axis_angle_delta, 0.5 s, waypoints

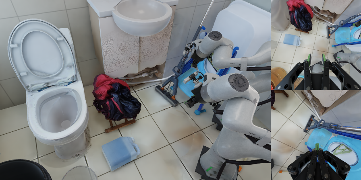R 353 -238 475, 24 -34 -91, 10 -92 37, 0. L 261 207 577, 41 -34 -85, -37 -91 18, 46. Camera 221 913 1295, 32 -62 -72, -87 -49 4

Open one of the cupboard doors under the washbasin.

right position: 4.1 3.8 -9.3; rotation: -0.86 0.50 0.11 38.7
left position: -14.6 -12.3 7.6; rotation: -0.30 0.01 -0.95 35.1; gripper: 4.6
